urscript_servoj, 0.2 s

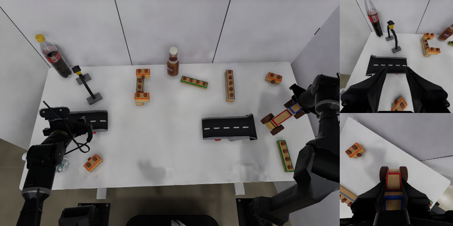R joints -25 102 -88 -8 64 37, 368 -499 124, 20 -22 -96, -85 -52 -6, 31. L joints 5 56 -44 2 34 -3, 299 332 184, 73 6 -68, 8 -100 0, 47. Camera 2 13 852, 43 -1 -90, -2 -100 0
servoj([-0.4299, 1.7793, -1.5276, -0.1373, 1.1132, 0.6418]) # right
rq_move(176) # right
servoj([0.0868, 0.9835, -0.7765, 0.0330, 0.5882, -0.0601]) # left
rq_move(134) # left

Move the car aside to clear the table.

servoj([-0.4383, 1.8614, -1.5804, -0.1508, 1.1305, 0.6601]) # right
rq_move(204) # right
